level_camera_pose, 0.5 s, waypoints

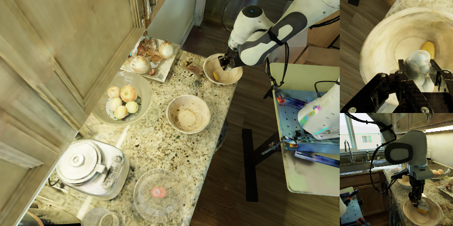R 294 863 702, 1 100 7, -97 2 -24, 39. Camera 961, 0 89 46, 100 0 0
R574716425501600507403502476039

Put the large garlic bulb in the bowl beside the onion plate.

R576726426497599510404500473000
